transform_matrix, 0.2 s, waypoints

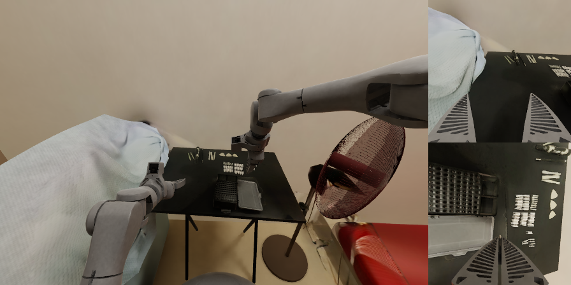R 511 -137 89, 32 -1 -95, 95 -6 32, 2. L 441 216 83, 84 0 -54, 0 -100 0, 119. Base. Camera -117 25 598, 86 0 -50, 0 -100 0
right matrix: 0.061 0.947 0.315 0.511 0.998 -0.060 -0.013 -0.137 0.007 0.316 -0.949 0.089; gripper: 0.002
left matrix: 0.540 -0.001 0.842 0.441 -0.001 -1.000 -0.001 0.216 0.842 -0.001 -0.540 0.083; gripper: 0.119
base: 0.000 0.000 0.000

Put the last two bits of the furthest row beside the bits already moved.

right matrix: 0.061 0.938 0.341 0.521 0.998 -0.061 -0.011 -0.144 0.011 0.341 -0.940 0.088; gripper: 0.000
left matrix: 0.539 -0.003 0.843 0.441 -0.001 -1.000 -0.002 0.216 0.843 0.000 -0.539 0.083
